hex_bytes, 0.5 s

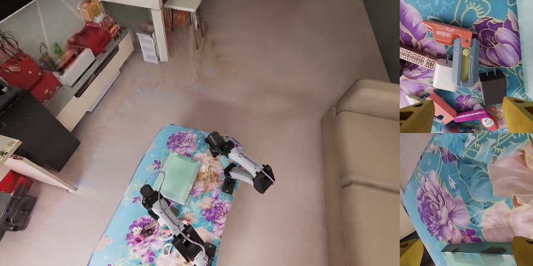R 65 1140 623, -32 80 50, 48 60 -64, 73. L -214 1155 231, -4 100 2, 59 1 81, 60. Camera 1269, 0 84 54, 100 0 0

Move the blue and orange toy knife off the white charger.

7FC8008057FD80680037D8047FD7FE7F98048035EA
